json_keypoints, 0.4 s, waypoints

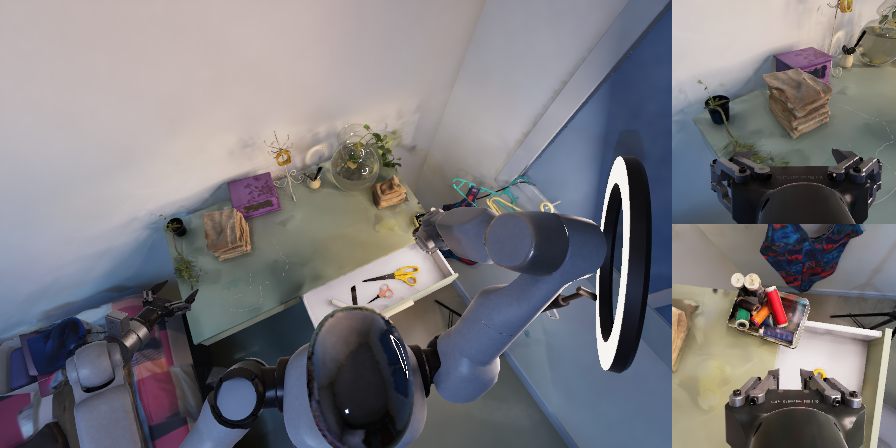R 391 -291 155, 25 -10 -96, -85 -49 -17, 26. L 302 469 232, 77 -30 -56, -36 -93 1, 102. Camera -16 23 1170, 45 -3 -89, -9 -100 -1
{"right": {"points": [361.4, -278.4, 270.6, 410.9, -279.3, 159.0, 372.0, -301.8, 151.2]}, "left": {"points": [209.8, 504.9, 299.7, 280.8, 411.9, 233.2, 324.1, 525.7, 231.8]}}

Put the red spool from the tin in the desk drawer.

{"right": {"points": [379.9, -315.0, 298.5, 439.3, -323.9, 192.2, 410.2, -358.7, 188.6]}}
